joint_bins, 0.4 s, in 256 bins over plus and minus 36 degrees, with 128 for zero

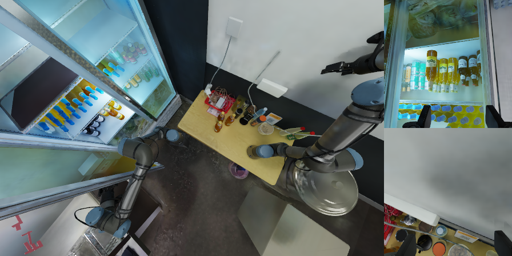R joints -72 -80 -45 -120 84 15, 383 -472 705, 46 2 -89, 3 -100 -1, 88. L joints 84 -118 -57 -153 46 -25, -445 791 386, 66 63 -42, -69 72 0, 64. Camera -145 106 1226, 23 14 -96, 19 -98 -9

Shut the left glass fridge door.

128 128 128 128 128 128 255 123 132 124 129 124 126 185
